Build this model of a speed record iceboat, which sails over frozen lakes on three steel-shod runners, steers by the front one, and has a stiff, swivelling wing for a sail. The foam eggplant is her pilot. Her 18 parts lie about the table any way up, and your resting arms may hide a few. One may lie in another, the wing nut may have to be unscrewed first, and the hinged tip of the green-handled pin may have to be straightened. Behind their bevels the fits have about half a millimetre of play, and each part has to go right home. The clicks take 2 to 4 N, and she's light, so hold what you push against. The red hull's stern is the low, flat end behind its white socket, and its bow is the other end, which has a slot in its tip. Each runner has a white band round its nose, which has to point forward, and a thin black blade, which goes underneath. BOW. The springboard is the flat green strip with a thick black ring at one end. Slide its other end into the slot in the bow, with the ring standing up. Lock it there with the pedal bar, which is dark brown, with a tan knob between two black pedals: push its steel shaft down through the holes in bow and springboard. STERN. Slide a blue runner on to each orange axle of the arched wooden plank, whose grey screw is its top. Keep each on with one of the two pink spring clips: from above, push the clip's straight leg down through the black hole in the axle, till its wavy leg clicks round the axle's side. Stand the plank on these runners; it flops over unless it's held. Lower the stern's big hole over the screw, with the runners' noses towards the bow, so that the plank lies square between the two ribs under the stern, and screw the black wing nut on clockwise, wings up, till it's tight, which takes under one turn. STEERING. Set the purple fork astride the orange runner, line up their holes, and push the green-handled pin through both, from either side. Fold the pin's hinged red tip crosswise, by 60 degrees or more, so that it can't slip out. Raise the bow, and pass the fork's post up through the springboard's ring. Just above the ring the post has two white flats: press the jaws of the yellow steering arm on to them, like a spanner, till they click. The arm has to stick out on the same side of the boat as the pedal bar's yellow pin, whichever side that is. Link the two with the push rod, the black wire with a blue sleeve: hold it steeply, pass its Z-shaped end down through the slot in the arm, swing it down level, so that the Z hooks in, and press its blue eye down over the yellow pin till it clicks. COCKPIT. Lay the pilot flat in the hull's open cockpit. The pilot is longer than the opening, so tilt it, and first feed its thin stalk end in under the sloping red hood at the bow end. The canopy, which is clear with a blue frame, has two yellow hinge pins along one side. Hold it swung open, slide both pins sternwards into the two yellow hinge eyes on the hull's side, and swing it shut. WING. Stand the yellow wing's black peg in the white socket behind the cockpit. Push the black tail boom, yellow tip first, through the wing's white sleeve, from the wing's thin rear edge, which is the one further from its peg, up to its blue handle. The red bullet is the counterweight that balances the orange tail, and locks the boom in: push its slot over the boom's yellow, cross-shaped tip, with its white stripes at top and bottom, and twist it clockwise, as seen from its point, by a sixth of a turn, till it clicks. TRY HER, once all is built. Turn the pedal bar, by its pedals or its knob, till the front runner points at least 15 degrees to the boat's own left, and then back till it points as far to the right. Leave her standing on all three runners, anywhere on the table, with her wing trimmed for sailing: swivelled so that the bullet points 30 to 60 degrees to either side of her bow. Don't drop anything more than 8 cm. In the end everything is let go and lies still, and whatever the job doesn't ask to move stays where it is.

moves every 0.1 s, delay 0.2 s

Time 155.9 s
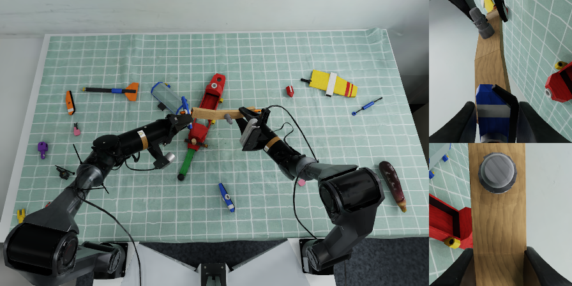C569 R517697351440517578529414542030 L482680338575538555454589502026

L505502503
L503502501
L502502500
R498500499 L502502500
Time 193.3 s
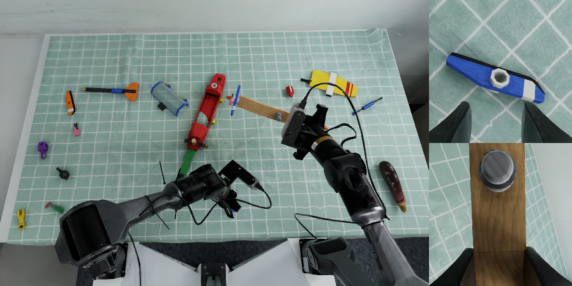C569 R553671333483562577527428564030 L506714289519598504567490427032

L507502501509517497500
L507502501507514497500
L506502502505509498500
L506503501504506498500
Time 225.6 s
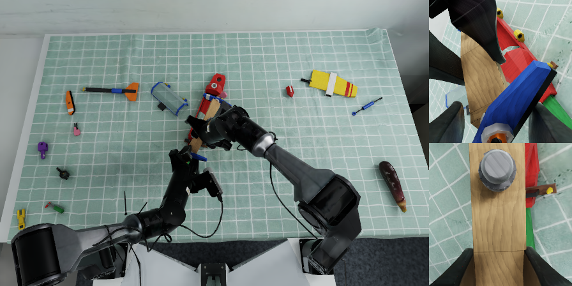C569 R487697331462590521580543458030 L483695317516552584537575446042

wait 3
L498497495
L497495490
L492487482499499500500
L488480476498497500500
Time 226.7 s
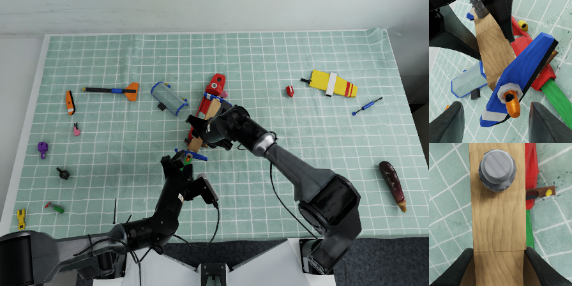C569 R488697331462590521580543458030 L475687311511556582544572446042

L475490517495489491500
L479493519497491490500
L479495522498491489500
L481495521499491489500
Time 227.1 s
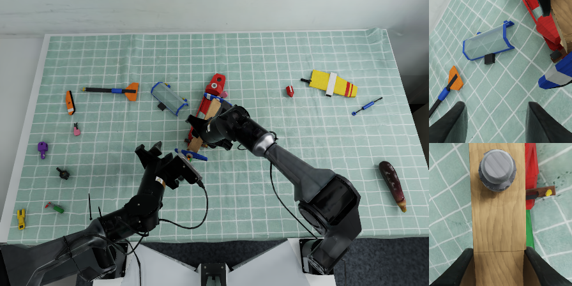C569 R488697331462590521580543458030 L464684316501560580558564451038

L479496522500491489500
L476497524501490489500
L476498524501490489500
L475501522501489489500
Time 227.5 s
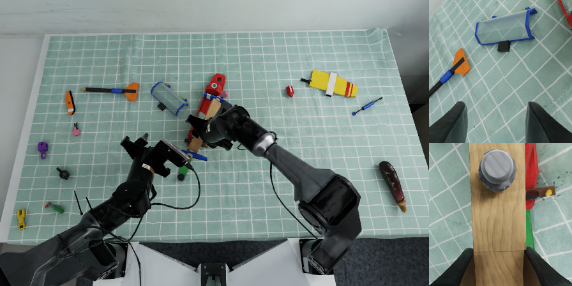C569 R488697331462590521580543458030 L453684324495562579572557460038

L473505522500489489500
L472508523500489490500
L470511521500490490500
L469513519500490490500
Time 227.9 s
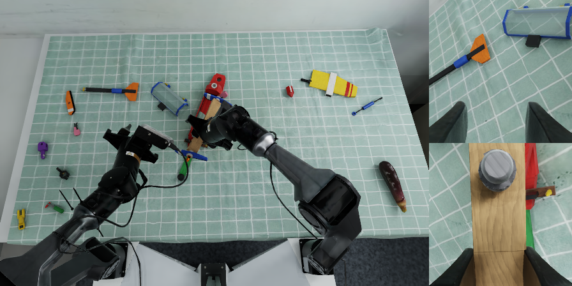C569 R488697331462590521580543458030 L441685331489562578583549473038

L468515518499490490500
L480512513499494493500
L479513511499494493500
L475515511499493492500
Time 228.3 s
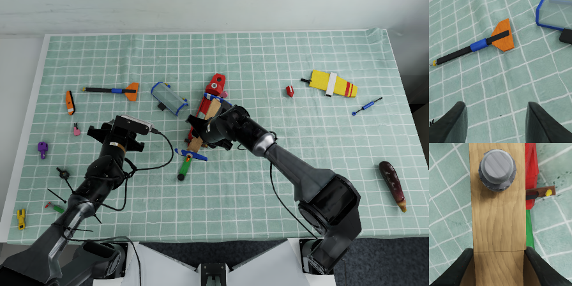C569 R488697331462590521580543458030 L430688336485563576589542484038

L468519512499491490500
L479515509499494492500
L480516507500494492500
L476518507500493491500
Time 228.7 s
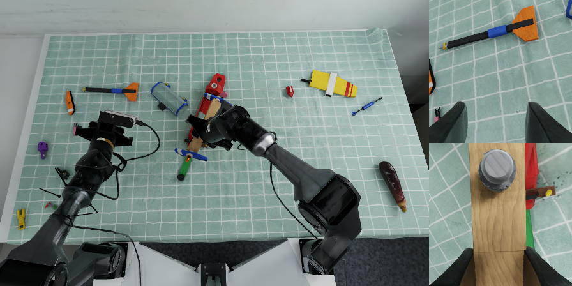C569 R488697331462590521580543458030 L420692339481565574593536493038

L469521507500492490500
L478516506499495492500
L479517505500495492500
L476520504500495491500
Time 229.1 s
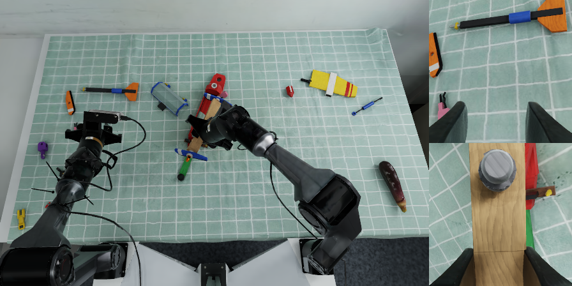C569 R488697331462590521580543458030 L409699340479567571596526504038

L470523504500493490500
L479517503500496492500
L480518502501496492500
L477521502501495491500
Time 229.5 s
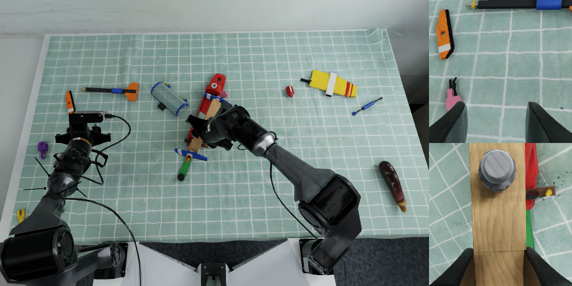C569 R488697331462590521580543458030 L399705340478570568598518513038

L472524502501494490500
L480518502501496492500
L483516504503497494500
L485514506503497494500
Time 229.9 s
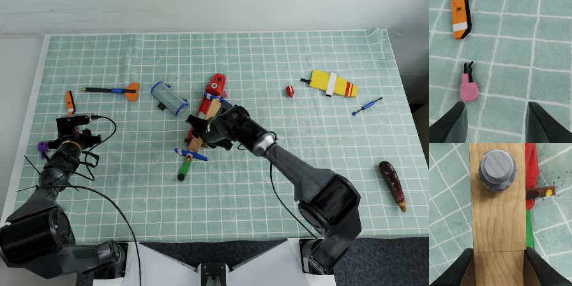C569 R488697331462590521580543458030 L390713339479573565597509521038

L486513507503498495500
L486510506504497495500
L489506507504499497500
L490503508504499498500
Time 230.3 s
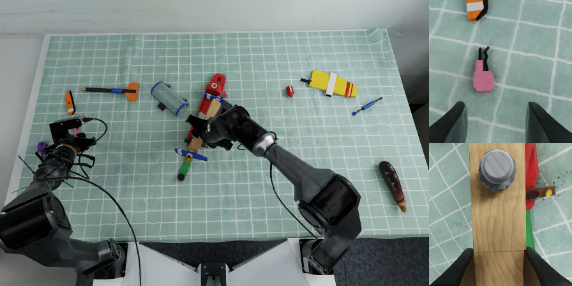C569 R488697331462590521580543458030 L386719338481574564597503525038

L494501509504500499500
L495500510504501499500
L496500511504501500500
L496501512504501499500
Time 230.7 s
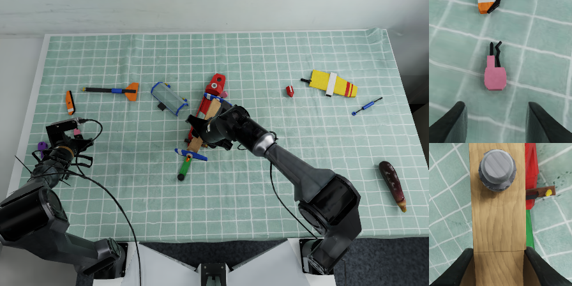C569 R488697331462590521580543458030 L384721339481574564596501527038

L496502513503501500500
L497500512503501500500
L498498510503501500500
L499496509504501500500
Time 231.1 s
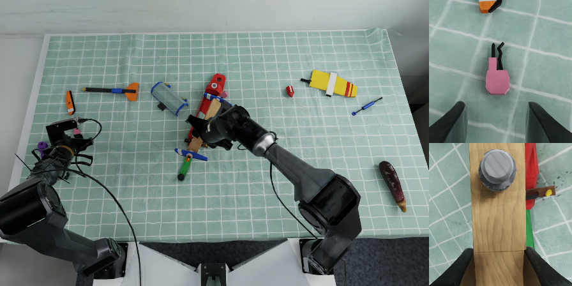C569 R488697331462590521580543458030 L382723340481574564596500527038

L499496508504501500500
L500495508504501500500
L500495507503501500500
L499496506
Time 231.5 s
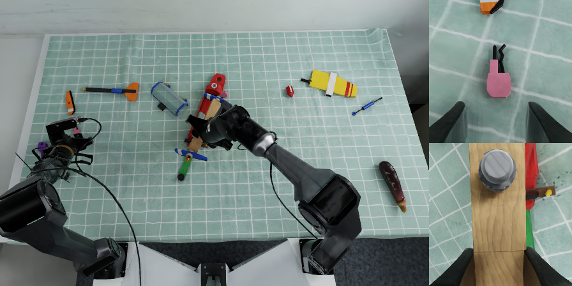C569 R488697331462590521580543458030 L382723341481574565596500528038

L499498504
L500499502
hold
hold
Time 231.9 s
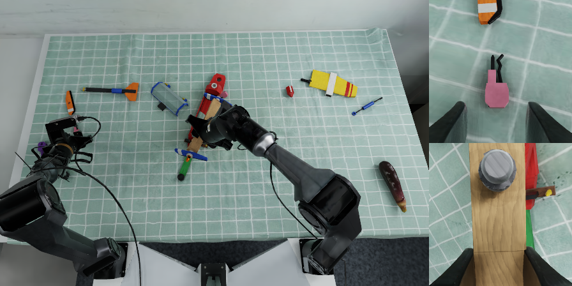C569 R488697331462590521580543458030 L382723342482572567596499527038

hold
L499505504
L497510508
L498508507
L498507508
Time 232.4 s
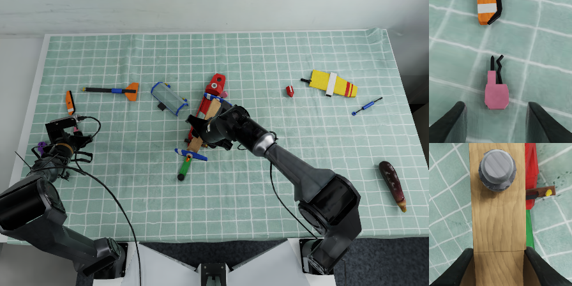C569 R488697331462590521580543458030 L381724343482573566596499527038

L499507508
L499507509501501500500
L500507508
L501506507
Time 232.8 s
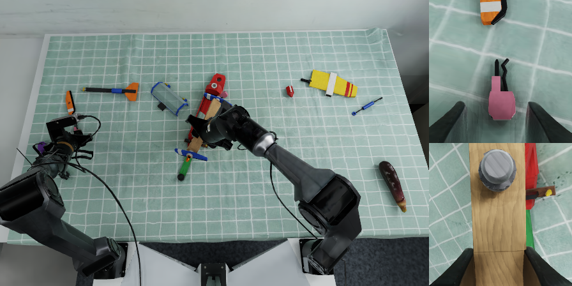C569 R488697331462590521580543458030 L380727345481573566596500527038

L500505507
L500505507
L501505507
L502503505
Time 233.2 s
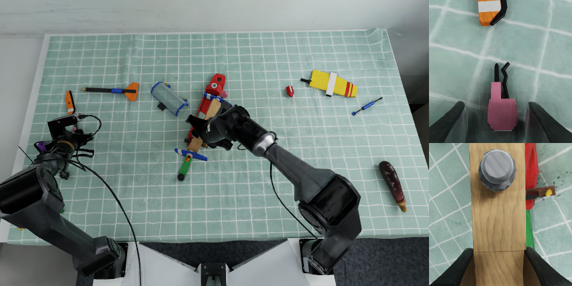C569 R488697331462590521580543458030 L379729347482572567596499527038

L503501503
L503500502
L503501501
L502501501
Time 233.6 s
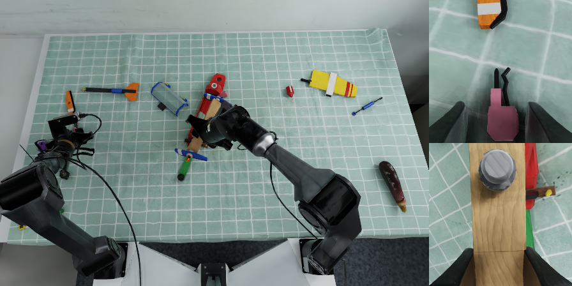C569 R488697331462590521580543458030 L379730348482572567596499527038

L502501501
L502501501
hold
hold
L501500500500500500472
